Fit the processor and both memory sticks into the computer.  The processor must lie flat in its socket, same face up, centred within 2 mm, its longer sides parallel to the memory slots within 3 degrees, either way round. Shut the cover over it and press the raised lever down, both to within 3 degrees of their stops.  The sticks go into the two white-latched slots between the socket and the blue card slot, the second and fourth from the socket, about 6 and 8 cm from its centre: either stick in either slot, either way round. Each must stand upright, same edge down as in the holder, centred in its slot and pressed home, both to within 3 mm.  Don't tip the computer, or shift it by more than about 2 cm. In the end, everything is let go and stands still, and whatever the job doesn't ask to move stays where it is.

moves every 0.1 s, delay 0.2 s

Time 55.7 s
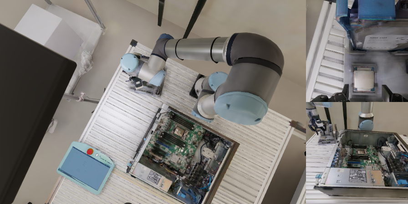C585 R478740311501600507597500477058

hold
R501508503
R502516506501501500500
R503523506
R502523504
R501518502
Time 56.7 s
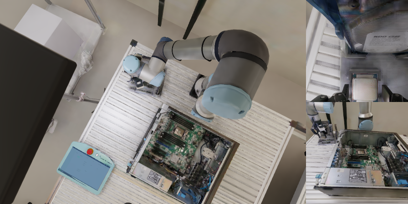C585 R479750313501600508597500476058

R500500500500500500460
R500500500500500500460
R500500500500500500460
hold
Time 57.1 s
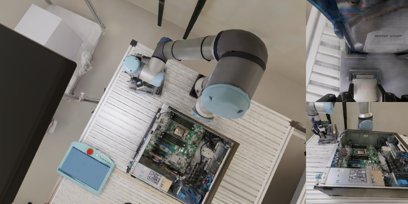C585 R479750313501600508597500476041

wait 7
R500493500
R500487500
R499471500500501500490
R499462499500502500490
R498445495500507501490
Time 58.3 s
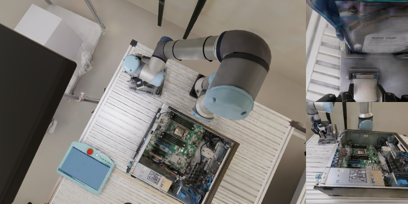C585 R479747313502600507597500476041

R497438491500511501490
R496429489500514501490
R496429488500514500490
R499428484500514500490
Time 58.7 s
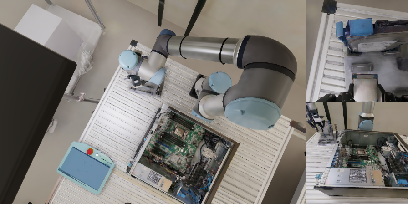C585 R479728311502600507594500467041

R501429481500515500490
R510442472500520501490
R516455464500524501490
R525476456500528500490
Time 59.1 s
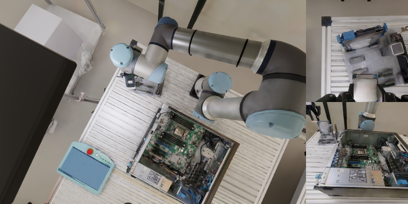C585 R479702305504600506586500450041

R527487454500530500490
R533502449500532500490
R536507445500532501490
R539511442500531500490
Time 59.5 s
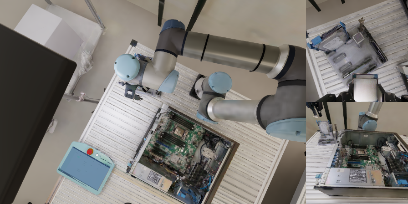C585 R487693290506600505563500422041

R539511443500531500490
R539512443500532500490
R538512443500532500490
R538512443500531500490
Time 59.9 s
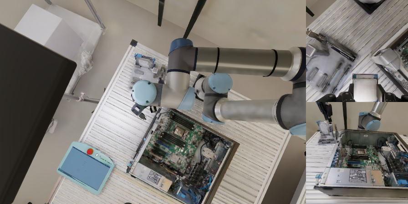C585 R501697269507600502527500404041

R538512444500531500490
R535511449500529501490
R532510453500526501490
R526508461499521500490
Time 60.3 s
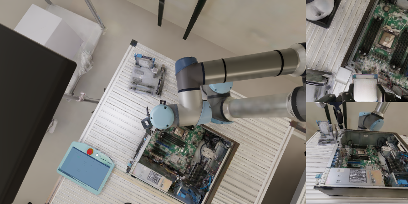C585 R515702249508600500487501401041

R523507465499519500490
R517505474500515500490
R515505478500512500490
R508503489500506500490
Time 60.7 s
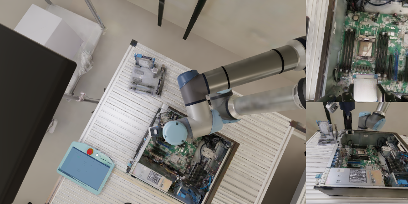C585 R524705235507600497460500408041

R504501495
hold
hold
R506508497
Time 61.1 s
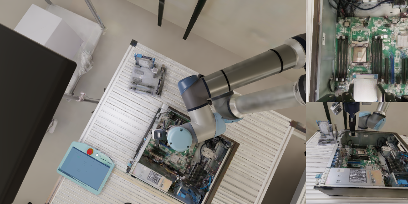C585 R527706231506600497453500412041

R512517494
R521532490
R526539487
R529548486
R528550487
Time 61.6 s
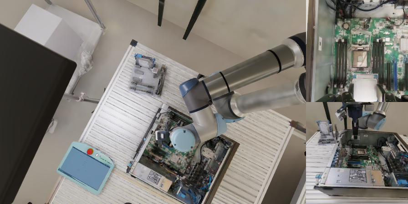C585 R532713229506600497453500412041

R521549492
R514545496
R507538499
R505533500
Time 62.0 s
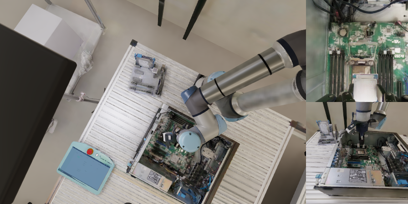C585 R541731225506600497453500412041

R503522500
R502516501
R501507500
R500504500
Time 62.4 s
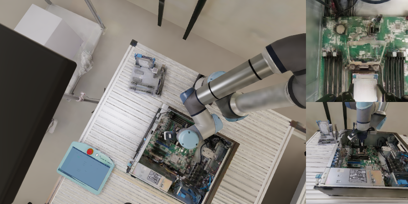C585 R543742225506600497453500412041

hold
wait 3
R500502500499501500490
R500505500
R501507501
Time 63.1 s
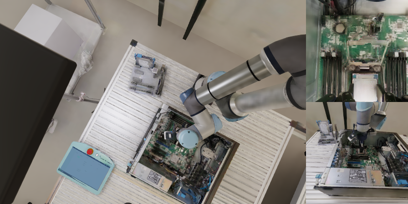C585 R543743225506600497453500412041

R501506500
R501505500
R500505500
R501504500
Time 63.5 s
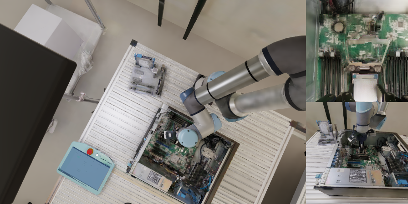C585 R543745225506600496453499412041

R501503500
hold
R501501501
R500501500
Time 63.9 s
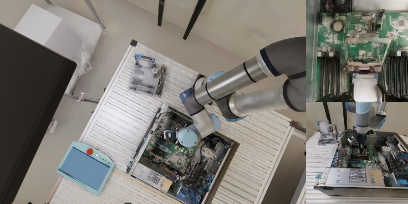C585 R543746225506600496453499412041

R500501500
hold
hold
hold
R500499500500500500514
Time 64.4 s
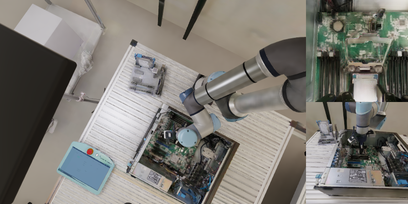C585 R543747225506600496453500412041

R500500500500500500511
R500500500500500500511
R500500500500500500507
hold
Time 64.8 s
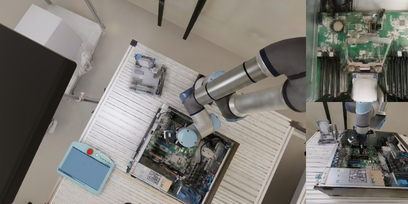C585 R543747225506600496453500412049

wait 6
R500493500501500501500
R500486500
R500477500502501503500
R500473500502501504500
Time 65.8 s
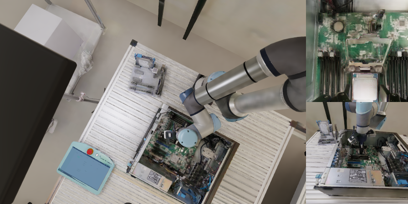C585 R543745225506600497453500412052

R500474500502500504500
R499479500502500503500
R500489500
R500495499
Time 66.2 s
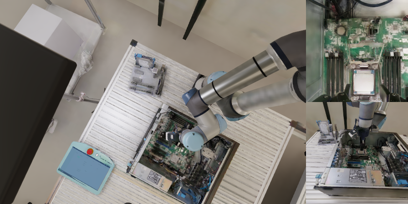C585 R543736225502600499452500412052

hold
hold
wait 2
R507495496500500500460
R513489493500500500460
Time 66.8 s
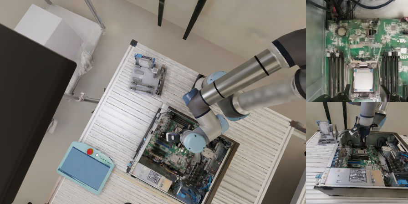C585 R543734225501600500452500412052

R525483486500499500460
R532481482500500500466
R540487477500500500483
R542493477499500501489
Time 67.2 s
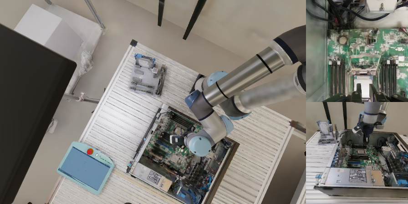C585 R549730222501600500452500412014

R536505481
R527511485
R513517493
R505518498
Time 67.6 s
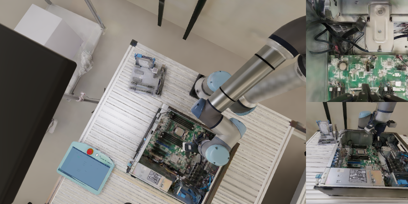C585 R563729214500600499452499412000

R500512501
R500506501
hold
hold
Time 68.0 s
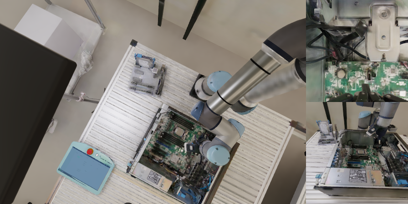C585 R565734213500600499452499412000

R497500502
R494500503
R487496507
R484492509
R480491511
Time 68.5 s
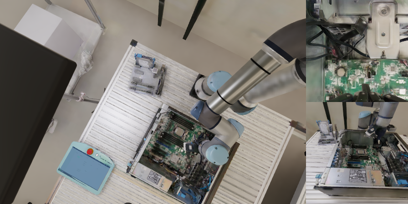C585 R564734213500600499452499412000

R479492511
R477495512
R477497512
R478500511
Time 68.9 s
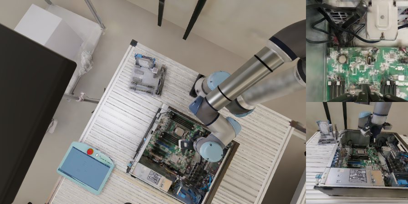C585 R557731217500600499452500412000

R479502511
R481506510
R482509510
R484512509
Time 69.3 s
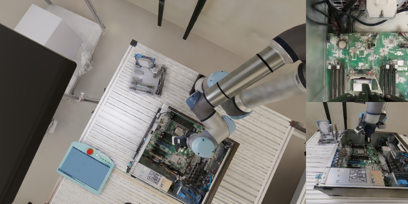C585 R549731222500600499452499412000

R485513509
R486516507
R488518507
R490520505
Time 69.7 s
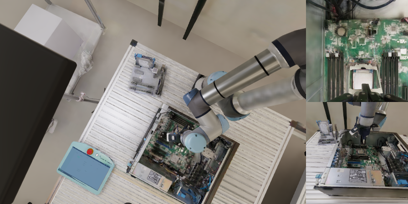C585 R543735225500600499452499412000

R492520505
R494516503
R496512503
R498508501
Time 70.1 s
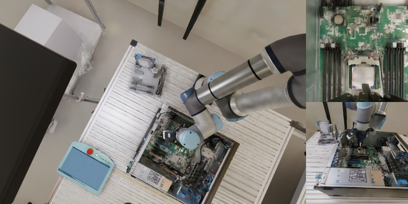C585 R539742227500600499452499412000

R499507501
R499504501
R499503501
hold
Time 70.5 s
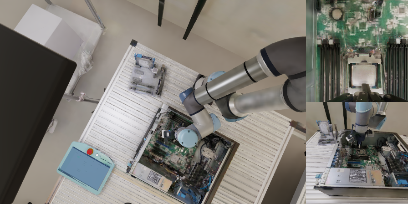C585 R538745227500600499452499412000

hold
hold
hold
hold
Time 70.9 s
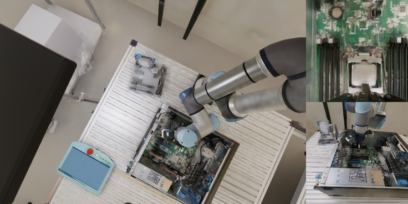C585 R538746227500600499452499412000

hold
R500501500
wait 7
R499492500
R498484501
R489476508508501502500
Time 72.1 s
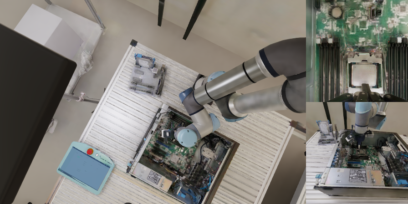C585 R538746227500600499452499412000

R480475514515502505500
R471479522525503508500
R468483525528503509500
R477490528524503508500
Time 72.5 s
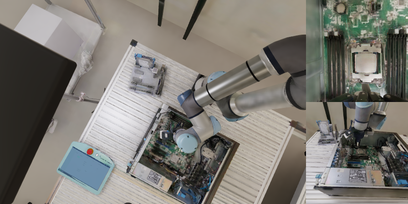C585 R533738231497599512451509413000

R489492528517502506500
R502497524508501503500
R507499518503500501500
R506500509
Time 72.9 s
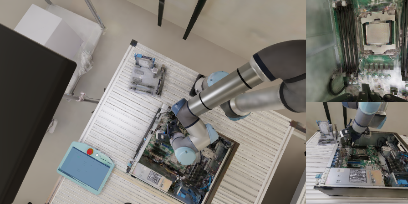C585 R526735241489592538446527420000

R502500503
hold
hold
R504496498
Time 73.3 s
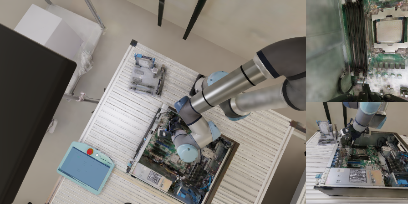C585 R528735244488591539446528420000

R508492495
R513490492499500498500
R514491491498500496500
R515493491497500494500
R516495491496500494500
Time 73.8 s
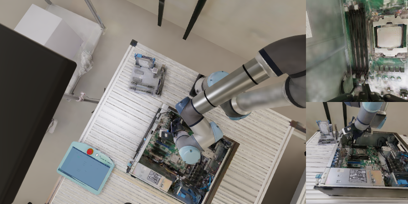C585 R531732243490592539447528420000

R517498490496500494500
R517499490496500494500
R516502490497500494500
R516504491497500494500
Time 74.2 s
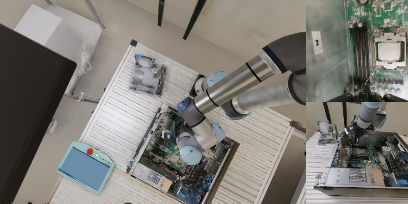C585 R537731240497594535449528419000

R516507491497499494500
R516509491496499493500
R515512492496500493500
R514513493496500493500
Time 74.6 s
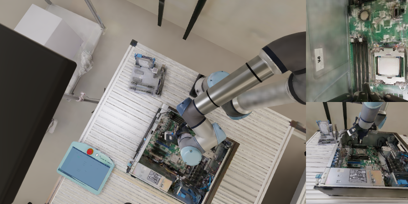C585 R543733236505595531451529418000

R511515494497500494500
R510516495497500495500
R508518496499500497500
R508518497
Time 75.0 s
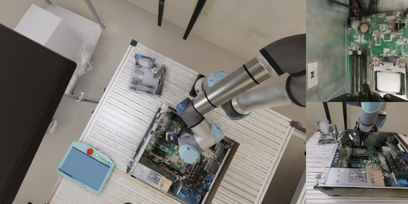C585 R547738234513596526454529416000

R506515497
R504511498
R502507499
R501505500
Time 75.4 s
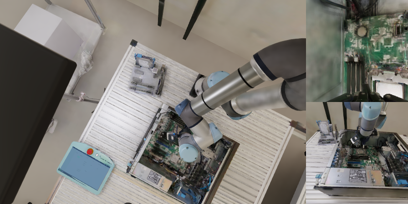C585 R550744232514596526454529416000

R501503500
R500503500
R501502500
hold
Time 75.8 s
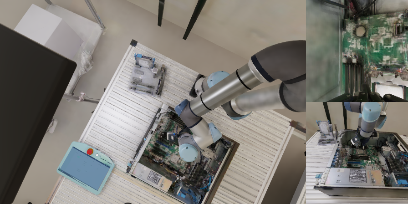C585 R550746232514596526454529416000

hold
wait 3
R499493498
R498485496
R491471493497500502520
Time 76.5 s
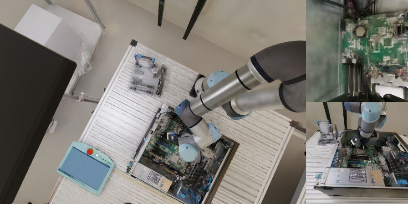C585 R550746232515596526455530416000

R486462493495500503520
R477448494491500505519
R472441495489500506506
R465436498486500508500
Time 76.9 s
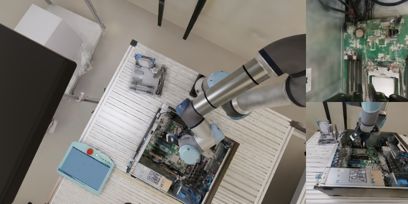C585 R547735230512597522454525415017

R463437501485500508500
R457447516488498506500
R453457529491496504500
R451477545496494502500
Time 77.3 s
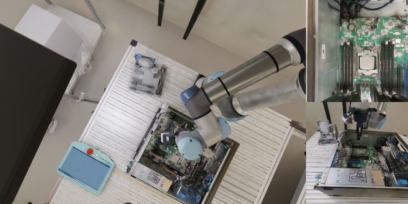C585 R535713230504600505453506412020

R452488552498494501500
R453498557500494500500
R453498558500494500500
R453499558500493501500
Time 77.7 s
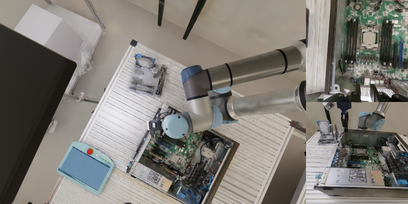C585 R517704246501600499459500409020

R453499558500493501500
R453500558501493500500
R453500559501494500500
R456510556500493500500
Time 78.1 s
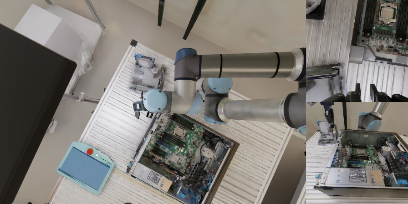C585 R500704267500600499467499406020

R458520554500493500500
R471540537500495500500
R483551524
R497555508
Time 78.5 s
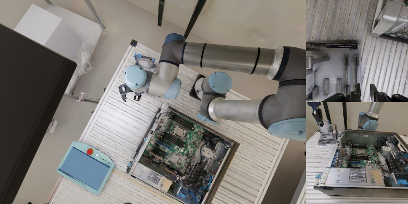C585 R484709286501600500475500403020

R500550503
R502541500
R502535499
R501524500
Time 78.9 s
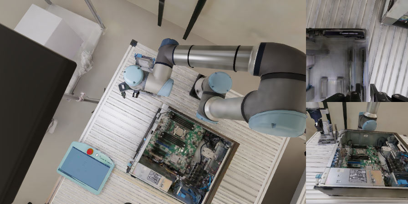C585 R482728290500600500476500403020

R501518499
R500509500
R500504500
hold
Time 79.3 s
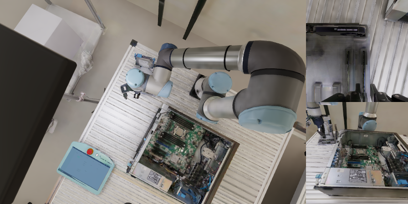C585 R483736290500600500476500403020

hold
R500510500
R500520500
R501527500
R501526500
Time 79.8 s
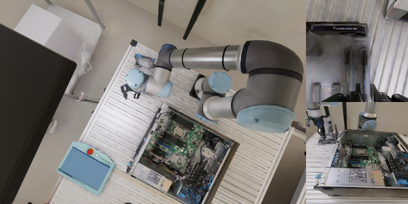C585 R482739290500600500476500403020

R501520500
R501514500
R500506500500499500480
R500503500500499500480
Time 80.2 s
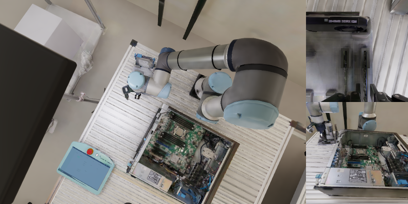C585 R483747290500600500476500403020

R500501500500499500481
hold
hold
hold
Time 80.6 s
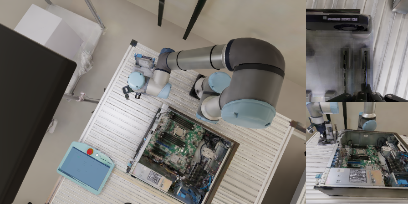C585 R483748290500600500477500403003

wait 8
R501498500
R501495500
R500491500
R499488500
R499484501
R499481500
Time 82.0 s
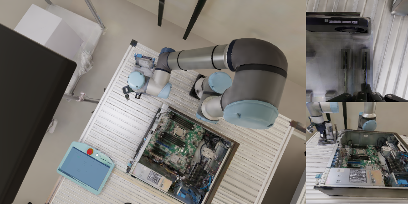C585 R483747290501600500477500403003

R498471501
R499463501
R499447501
R499438501
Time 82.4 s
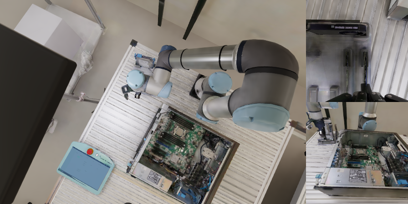C585 R483739289501600500477500403003

R500428498
R502426496
R513437477500502501497
R523451461500504500497
